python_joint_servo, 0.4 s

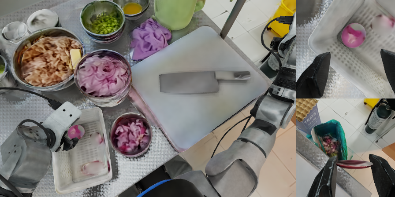R joints -25 -78 -46 38 10 79 21, 174 -570 129, 38 -62 -68, -79 -60 11, 37. L joints -117 64 -89 -9 -57 70 -48, 313 118 103, 24 -16 -96, -93 -32 -18, 60. Camera 103 -11 618, 30 -21 -93, -57 -82 0
right.servo_j([-0.436, -1.369, -0.798, 0.668, 0.182, 1.372, 0.362])
right.gripper.move(0.037)
left.servo_j([-2.045, 1.117, -1.547, -0.163, -0.991, 1.220, -0.834])
left.gripper.move(0.060)

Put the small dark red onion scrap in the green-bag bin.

right.servo_j([-0.439, -1.389, -0.783, 0.676, 0.181, 1.364, 0.364])
right.gripper.move(0.031)
left.gripper.move(0.061)
